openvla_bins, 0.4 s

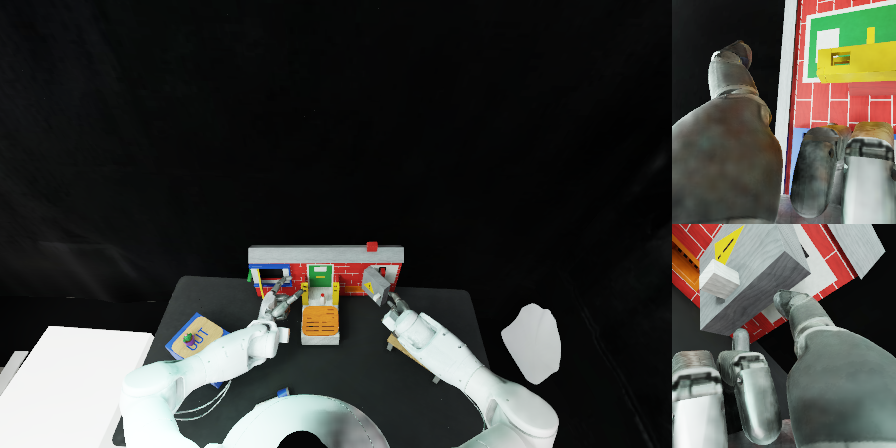R 187 261 1170, -47 -54 70, -2 -78 -62, 38, tips -54 -68 200, -51 -115 200, -26 -72 102, -8 -80 92, 10 -88 83. L -133 223 1156, 85 -45 27, -40 -23 89, 99, tips -59 43 194, -62 159 193, -23 77 100, -6 82 90, 13 89 80. Camera 1183, 3 -68 -73

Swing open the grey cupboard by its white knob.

127 104 148 126 124 113 107 128 128 128 128 128 128 128 128 128 128 128 128 128 128 128 128 128 128 128 128 128 255 128 128 128 128 128 128 128 128 128 128 128 128 128 128 128
